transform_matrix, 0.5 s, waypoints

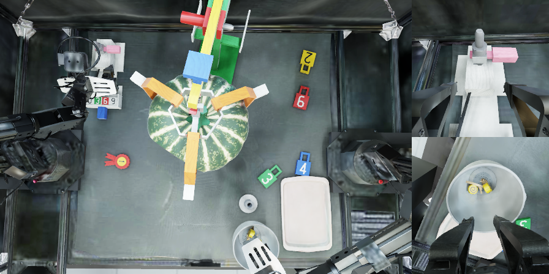R -233 -142 155, 0 0 -100, 86 51 0, 24. L 275 319 68, 79 -2 -61, -3 -100 0, 62. Camera 0 -2 853, 9 0 -100, 1 -100 0
right matrix: -0.511 0.859 0.002 -0.233 0.859 0.511 -0.003 -0.142 -0.003 0.000 -1.000 0.155; gripper: 0.024
left matrix: 0.611 -0.026 0.791 0.275 -0.018 -1.000 -0.019 0.319 0.791 -0.003 -0.611 0.068; gripper: 0.062

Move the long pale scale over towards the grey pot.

right matrix: -0.511 0.859 0.002 -0.233 0.859 0.511 -0.003 -0.143 -0.003 0.000 -1.000 0.155
left matrix: 0.605 -0.022 0.796 0.301 -0.012 -1.000 -0.019 0.320 0.796 0.002 -0.605 0.032; gripper: 0.061
